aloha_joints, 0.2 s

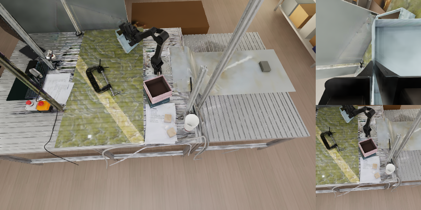R joints -129 77 36 16 15 86, 284 -283 178, 52 -75 -40, -37 22 -90, 2. Camera 2 865 1084, 0 -45 -89, -100 0 0
[-2.243, 1.344, 0.631, 0.284, 0.270, 1.506, 0.02]

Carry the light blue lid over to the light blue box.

[-2.351, 1.335, 0.571, 0.378, 0.282, 1.586, 0.02]
